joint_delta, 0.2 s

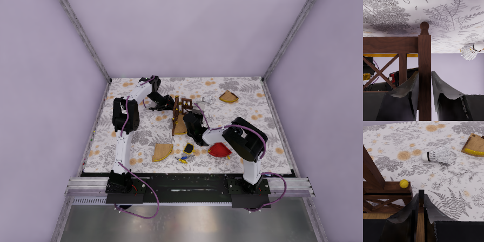R joints 48 113 52 42 59 17, 398 -67 93, 97 -21 -16, -21 -98 0, 8. L joints -14 139 118 -68 39 -92, 430 64 80, -14 -62 -77, 98 -20 -1, 18. Camera -121 10 858, 51 2 -86, 1 -100 -2

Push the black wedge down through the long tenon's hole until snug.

R489500488489486519492 L500500500500500500482
